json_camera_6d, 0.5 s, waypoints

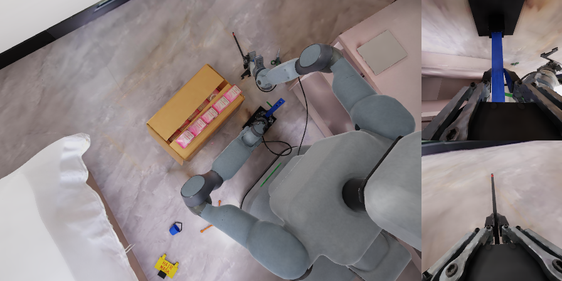R 210 -521 1314, -28 -65 71, 93 -36 4, 9. L 322 -151 1144, 50 -47 73, -74 -67 8, 26. Camera 1285, 0 -13 -99
{"right": {"position": [0.210, -0.521, 1.314], "rotation": [-0.223, -0.672, -0.706, 0.934, -0.355, 0.043], "gripper": 0.009}, "left": {"position": [0.322, -0.151, 1.144], "rotation": [-0.448, 0.582, 0.679, -0.742, -0.665, 0.081], "gripper": 0.026}}

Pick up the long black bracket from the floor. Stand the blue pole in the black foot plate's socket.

{"right": {"position": [0.209, -0.521, 1.314], "rotation": [-0.224, -0.672, -0.706, 0.934, -0.356, 0.042], "gripper": 0.000}, "left": {"position": [0.314, -0.138, 1.166], "rotation": [-0.463, 0.609, 0.644, -0.747, -0.659, 0.087], "gripper": 0.000}}
